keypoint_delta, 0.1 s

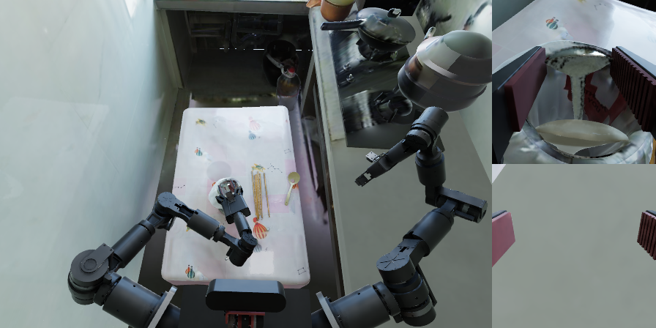R 446 965 547, 2 97 25, 79 -17 59, 86. L -90 1184 619, -28 46 84, 92 -14 38, 51. Camera 1370, 0 85 53, 100 0 0

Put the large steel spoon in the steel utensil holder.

R500500500500500500500500500 L500500500513499505488502494
